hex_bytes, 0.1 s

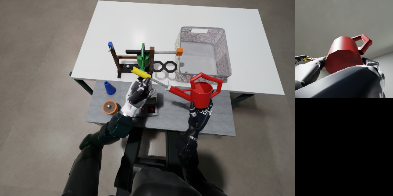R 198 462 172, -22 -81 55, 86 10 49, 69, tips -15 66 176, -16 150 183, -23 96 122, -42 99 120, -60 102 115. L 4 365 218, 52 -84 17, 16 29 94, 17, tips -4 103 167, -6 142 178, 4 105 117, 24 109 118, 42 111 116. Camera 717, -1 93 36, 100 1 0

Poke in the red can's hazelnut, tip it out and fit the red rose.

800800800800800800C2180080080080080080080080080080080080080080080082A7FE7FF800800800FFF800800800800800800800800800800800800800800800
